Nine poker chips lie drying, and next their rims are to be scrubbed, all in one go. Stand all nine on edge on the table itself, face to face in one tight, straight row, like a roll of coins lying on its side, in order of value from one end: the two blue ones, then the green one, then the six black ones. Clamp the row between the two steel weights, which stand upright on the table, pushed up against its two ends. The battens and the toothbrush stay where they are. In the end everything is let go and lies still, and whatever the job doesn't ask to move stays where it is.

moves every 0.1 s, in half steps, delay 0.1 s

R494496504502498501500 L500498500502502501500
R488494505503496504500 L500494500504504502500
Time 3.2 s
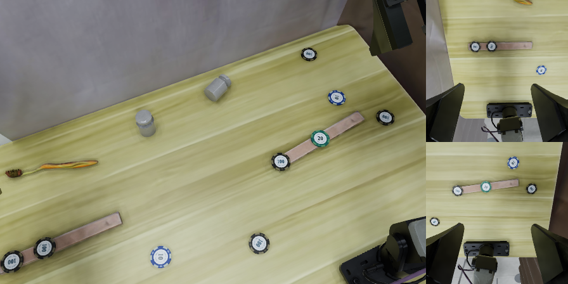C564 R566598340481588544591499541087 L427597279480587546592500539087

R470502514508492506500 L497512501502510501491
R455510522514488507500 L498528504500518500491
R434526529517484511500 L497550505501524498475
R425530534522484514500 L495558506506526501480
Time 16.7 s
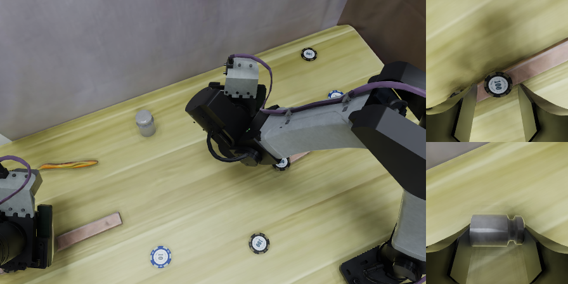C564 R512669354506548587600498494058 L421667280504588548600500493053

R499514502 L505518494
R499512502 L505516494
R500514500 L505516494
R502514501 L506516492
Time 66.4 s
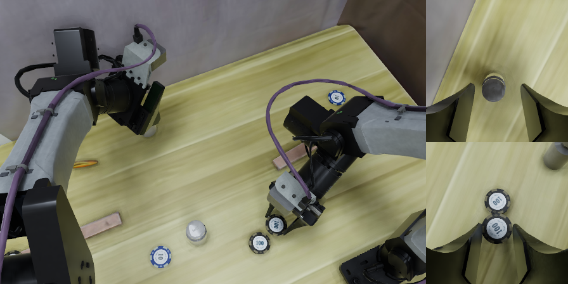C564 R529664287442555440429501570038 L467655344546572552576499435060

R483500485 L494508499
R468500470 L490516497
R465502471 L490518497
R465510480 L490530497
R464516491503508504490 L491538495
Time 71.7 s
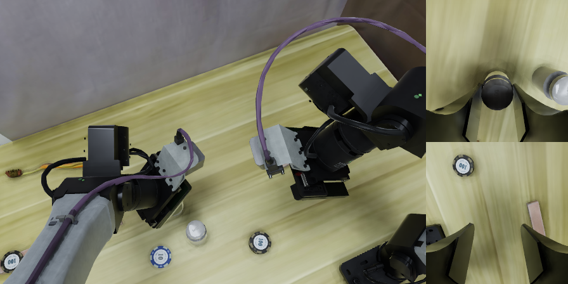C564 R537642302454588490480500598060 L482666300555576534559493419038

R566482551504528470500 L514462525518504496490
R570482553504528470500 L514462525518504496490
R568480557505528473500 L515462523518504496490
R570482560504524475500 L513462522516504495490
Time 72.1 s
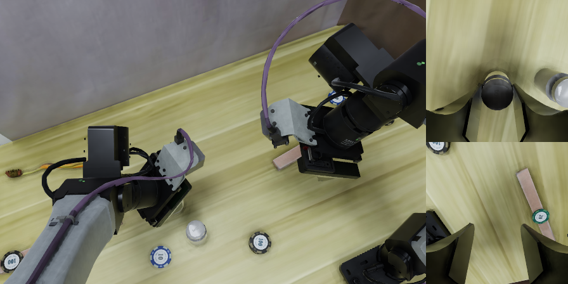C564 R546641311465594497496502600060 L482665301555576535558494419038

R575482560502522474500 L512466517513504496490
R581484566502522474500 L509472513511502496490
R560484546502512479500 L505482512507502499490
R562488542502508483500 L502490510
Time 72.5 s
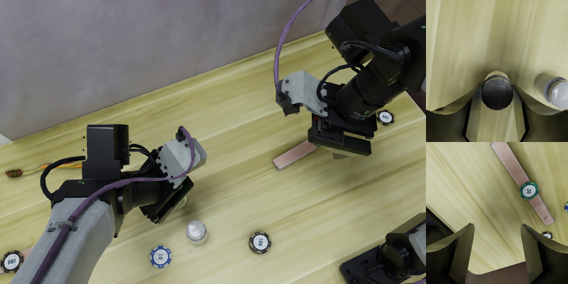C564 R555641320474597501511502599060 L484662302557573538557498418038

R568490548501504485500 L499494506
R581492561501508485500 L498494508
R563490548502502487500 L498494508
R561494544501496489500 L498494508
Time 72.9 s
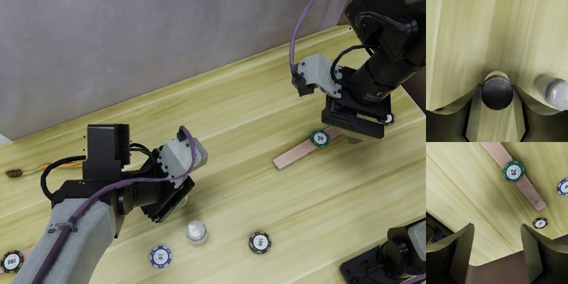C564 R563642328480598502518502598060 L484662303558572538557498418038

R564498546502494492500 L497496505
R577504557501496494500
R561502544503494495500
R555506546504492496500
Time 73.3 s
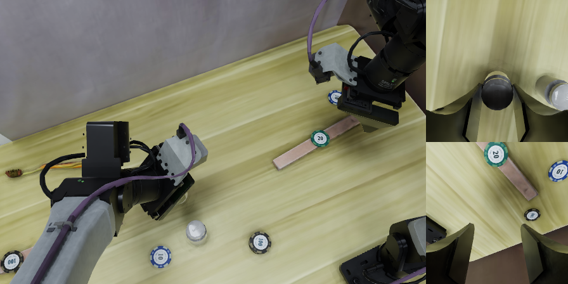C564 R572644335482598501520503598060 L484661304558572539557499418038

R557512551506490496500
R568522566508494497500
R554514557508494497500
R549520554511492496500
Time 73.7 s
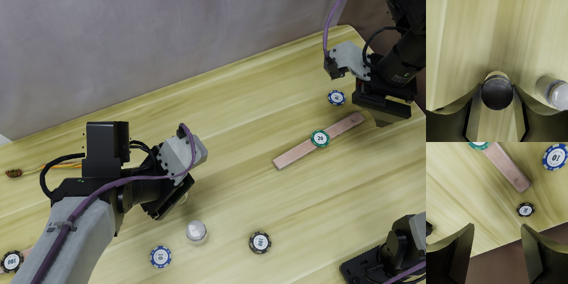C564 R581649340482598498519505598060 L484661304558572539557499418038

R551528555511492496500
R559538557508494497500
R550534548506496496500
R540532540508494497500
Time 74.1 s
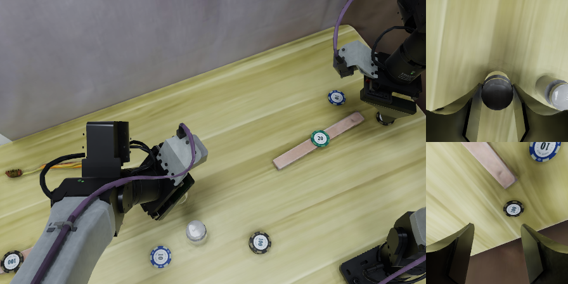C564 R587655345482598499518504598060 L484661304558572539557499418038

R532528534508494497500
R534530526506496496500
R531534518
R528530512
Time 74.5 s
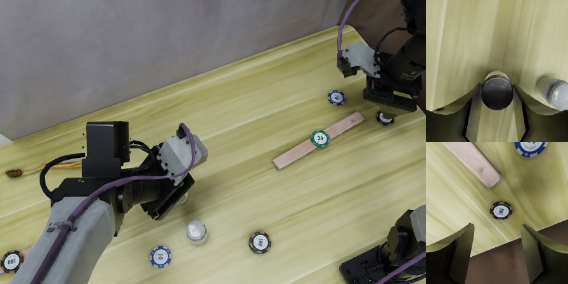C564 R590660350482598502517501599060 L484661304558572539557499418038

R523526507
R520522505
R517522502
R517522502
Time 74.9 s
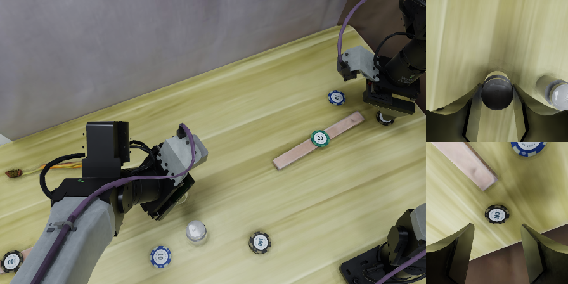C564 R592664351482598503517500599060 L484661304558572539557499418038

R518522500
R518518500
R516512499
R517508497
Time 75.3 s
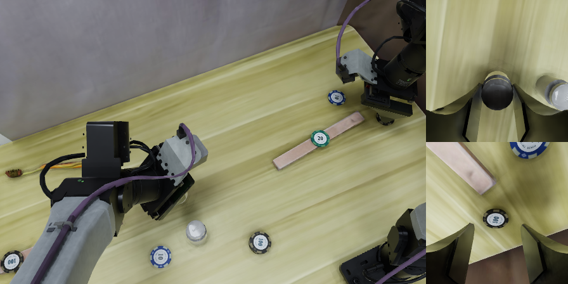C564 R592666352482598503516500599060 L484661304558572539557499418038

R515506496
R515506496
R515504496
R513504496
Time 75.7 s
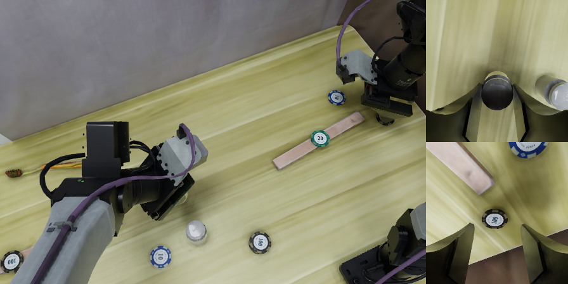C564 R592667352482598503516500599060 L484661304558572539557499418038

R509502496
R505500498
R504500497
hold
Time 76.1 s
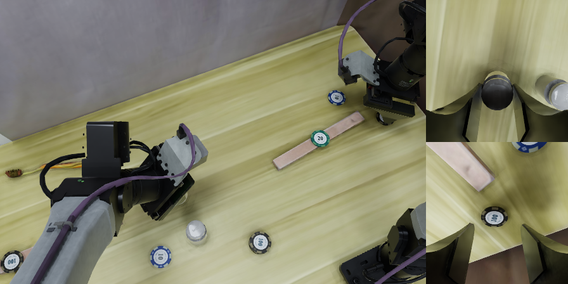C564 R594667352483599503516500599060 L484661304558572539557499418038

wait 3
R503506495
R507510495
R508518493 L501510503
R508522497 L500516504
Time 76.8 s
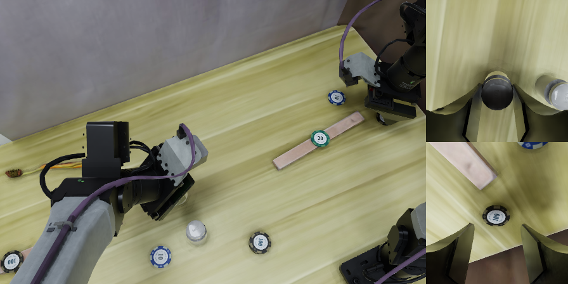C564 R595668351484599502516501599060 L484661304558572539557499418038

R506520501 L499520506
R504518506 L498522508
R503516508 L499522511
R502518510 L499522511
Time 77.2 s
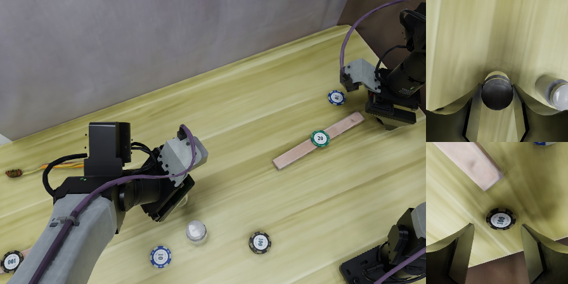C564 R595671349483599500516503599060 L484663303558573537557497418038

R502516510 L499520511
R502514510 L499522506
R500508509 L499520502
R500506509 L500518500
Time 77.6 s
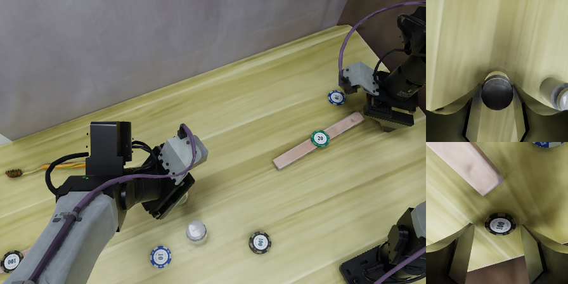C564 R596673349484599500516502599060 L484664305558572538557498418038

R500504509 L500518496
R501502507 L500518496
R501502507 L500518496
R501502507 L500518496
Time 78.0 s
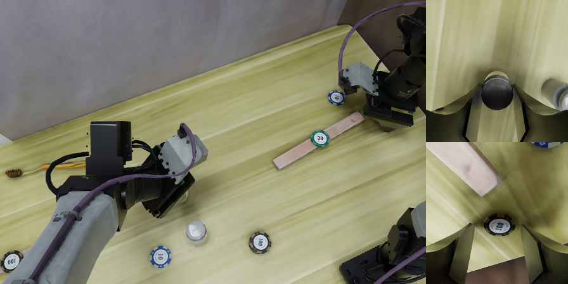C564 R596673350484599501516502599060 L484664305558572539557499418038

R499502506 L501516494
R499502506 L500510496
R501502507 L498504499
R500502504 L499504497
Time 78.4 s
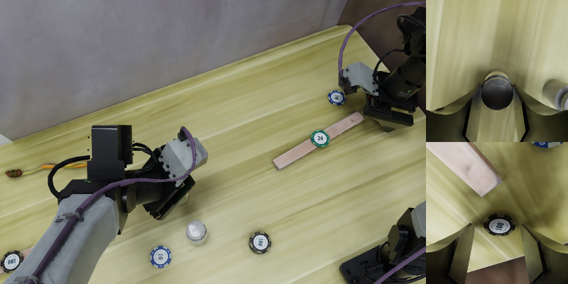C564 R596673350484599501516502599060 L484666305558572539556499417038

R500502504 L498506495
R500502504 L498504495
R500502504 L498504495
L498504495
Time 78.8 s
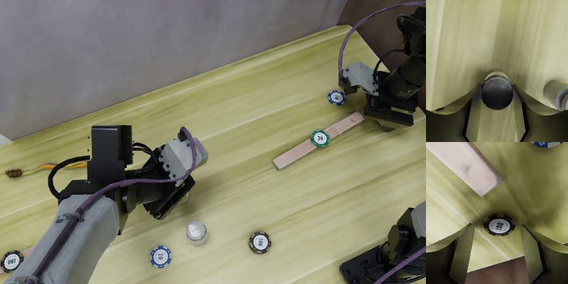C564 R596673350484599501516502599060 L484666305558571539556500417038

L498506495
L500506496
L501504494
L500504496
L498504495
R499502502502500501466 L498506495496498500525
R499502502502500501466 L498506495496498500525
R498492495497500501479 L498500495496498500521
R497482492496500503488 L500492496
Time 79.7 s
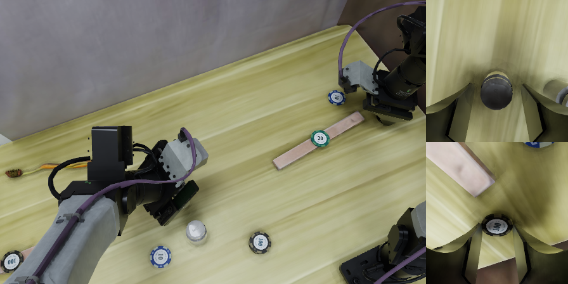C564 R596674351484599503516499599039 L484666305558571539556500417062

R498460495497500501488 L500484496
R498440495497500501488 L500474496
R479426476 L497464496
R460416460 L497452496
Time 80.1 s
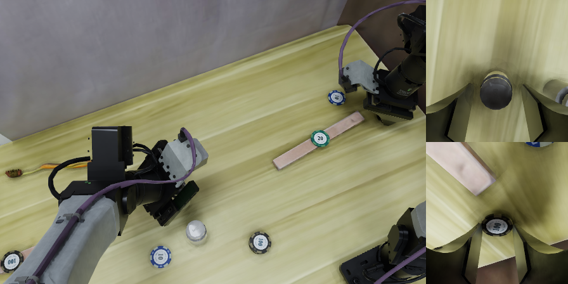C564 R596672351484599502516500599039 L484666305558572539556499417062

R455422451 L498450499
R441436434 L500448500
R435454420492502503490 L499450497
R432460412490502502490 L499450497
